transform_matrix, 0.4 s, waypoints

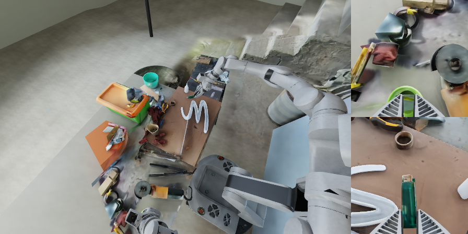R 557 -450 73, 37 30 -88, 54 -84 -6, 20. L 455 420 163, 34 4 -94, 11 -99 -1, 14. Camera 338 315 1007, 25 -46 -85, -88 -47 0
right matrix: 0.756 0.537 0.374 0.557 0.449 -0.842 0.299 -0.450 0.476 -0.058 -0.878 0.073; gripper: 0.020
left matrix: 0.933 0.110 0.343 0.455 0.101 -0.994 0.043 0.420 0.346 -0.006 -0.938 0.163; gripper: 0.014

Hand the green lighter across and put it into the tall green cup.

right matrix: 0.757 0.535 0.374 0.558 0.447 -0.843 0.299 -0.451 0.476 -0.059 -0.878 0.075; gripper: 0.013
left matrix: 0.934 0.101 0.342 0.454 0.095 -0.995 0.034 0.418 0.344 0.001 -0.939 0.163
